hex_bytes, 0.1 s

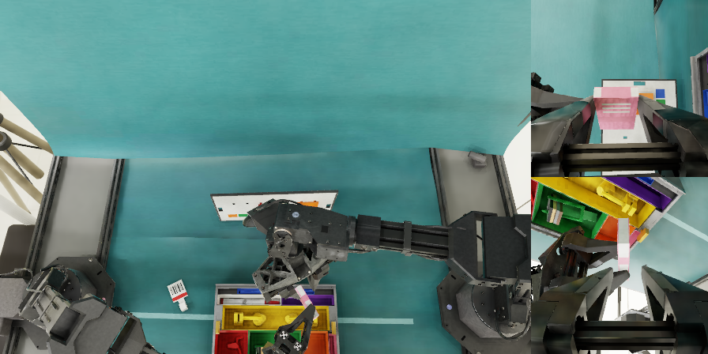R 55 822 153, 17 94 -30, 87 0 50, 26. L 69 873 112, 62 -1 79, 1 100 0, 38. Camera 1031, -2 91 42, 100 2 0

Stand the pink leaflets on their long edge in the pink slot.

7F97F985E80080080092A8008008008008008008F3
